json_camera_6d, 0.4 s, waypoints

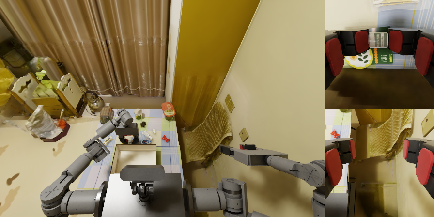R 416 237 864, -5 10 99, 100 1 5, 106. L -295 311 1327, -3 63 77, 100 1 3, 14. Camera 1695, 3 -66 -75
{"right": {"position": [0.416, 0.237, 0.864], "rotation": [0.009, -0.995, 0.099, 0.999, 0.014, 0.045], "gripper": 0.106}, "left": {"position": [-0.295, 0.311, 1.327], "rotation": [-0.013, -0.774, 0.633, 0.999, 0.009, 0.031], "gripper": 0.014}}

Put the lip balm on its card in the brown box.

{"right": {"position": [0.417, 0.236, 0.863], "rotation": [0.009, -0.995, 0.100, 0.999, 0.013, 0.045], "gripper": 0.106}, "left": {"position": [-0.295, 0.295, 1.312], "rotation": [-0.009, -0.787, 0.616, 1.000, 0.004, 0.020], "gripper": 0.006}}
